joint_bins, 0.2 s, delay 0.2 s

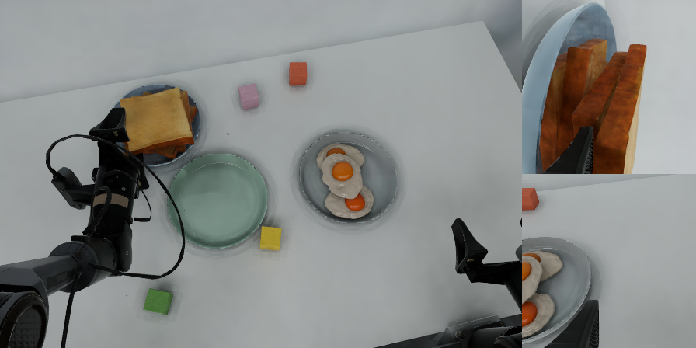R joints -2 1 2 -8 23 12, 172 -318 139, 92 -9 -39, -12 -99 -6, 100. L joints -14 113 -38 -8 -57 -89, 453 204 99, 95 -15 -27, 27 -4 96, 100. Camera 105 44 697, 36 -8 -93, -21 -98 0

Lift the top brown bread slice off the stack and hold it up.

128 128 128 128 128 128 255 128 128 128 128 128 128 255
